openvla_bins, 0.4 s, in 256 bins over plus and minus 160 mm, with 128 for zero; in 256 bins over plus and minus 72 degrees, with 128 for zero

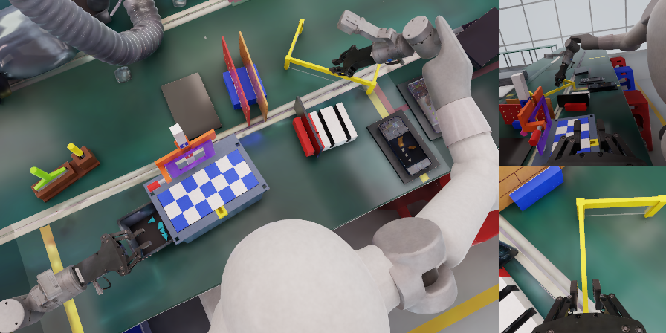R 243 -282 1073, -59 3 81, 33 -90 27, 19. L -218 146 762, 85 -51 13, 53 84 -16, 20. Camera 1037, 0 -29 -96

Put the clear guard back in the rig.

126 130 135 128 128 128 107 128 128 128 128 128 128 78
